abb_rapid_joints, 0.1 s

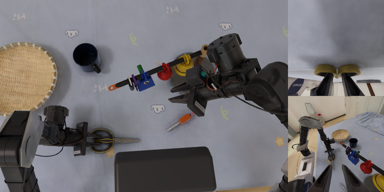R joints 36 103 -121 63 25 -28, 325 -57 334, 6 72 -69, 92 -30 -24, 23. L joints -4 117 -40 -6 -47 -91, 256 187 13, -7 -74 -67, 100 -9 -1, 17. Camera 168 32 1002, 23 -2 -97, -8 -100 0
T_ROB_R: MoveAbsJ [35.6,103.0,-121.0,62.8,24.9,-27.6], vmax, fine, tool0;
T_ROB_R: g_MoveTo 22.8;
T_ROB_L: MoveAbsJ [-4.3,117.3,-39.6,-5.7,-46.5,-90.5], vmax, fine, tool0;
T_ROB_L: g_MoveTo 16.8;

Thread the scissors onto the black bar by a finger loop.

T_ROB_R: g_MoveTo 23.0;
T_ROB_L: MoveAbsJ [-3.3,113.1,-40.7,0.9,-46.8,-89.2], vmax, fine, tool0;
T_ROB_L: g_MoveTo 0.0;
